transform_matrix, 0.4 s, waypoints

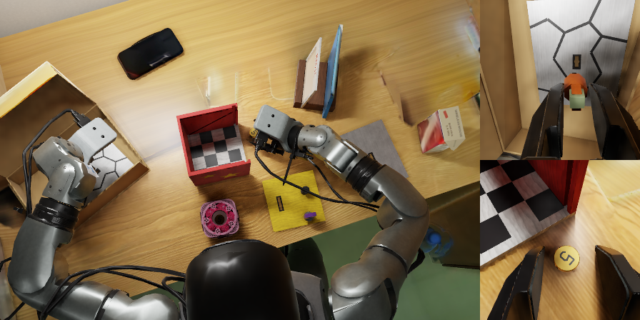R 331 -58 10, 40 67 -62, 86 -50 1, 37. L 293 276 78, 10 4 -99, -79 -60 -10, 17. Camera 97 10 942, 19 -3 -98, -15 -99 0
right matrix: 0.304 0.864 0.401 0.331 0.540 -0.503 0.674 -0.058 0.785 0.012 -0.620 0.010; gripper: 0.037
left matrix: 0.602 -0.792 0.102 0.293 -0.798 -0.602 0.035 0.276 0.034 -0.103 -0.994 0.078; gripper: 0.017

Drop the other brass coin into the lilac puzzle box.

right matrix: 0.306 0.865 0.399 0.331 0.540 -0.502 0.676 -0.058 0.784 0.008 -0.620 0.010; gripper: 0.000
left matrix: 0.602 -0.792 0.102 0.293 -0.798 -0.602 0.036 0.276 0.033 -0.103 -0.994 0.078; gripper: 0.000
